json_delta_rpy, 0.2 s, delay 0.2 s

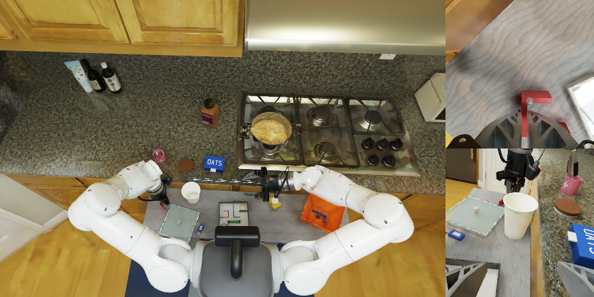R 344 -52 112, 6 89 -45, 98 3 19, 57. L 331 348 -61, 0 -1 -100, -70 -72 0, 4. Camera -99 27 1172, 51 2 -86, 2 -100 -1

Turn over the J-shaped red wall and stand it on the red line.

{"right": {"position": {"x": 15.5, "y": -4.9, "z": 18.9}, "rotation": {"roll": 7.7, "pitch": -1.2, "yaw": 0.3}}, "left": {"position": {"x": 1.1, "y": -0.7, "z": 15.4}, "rotation": {"roll": -0.2, "pitch": 0.0, "yaw": 0.1}, "grip": 0.00}}
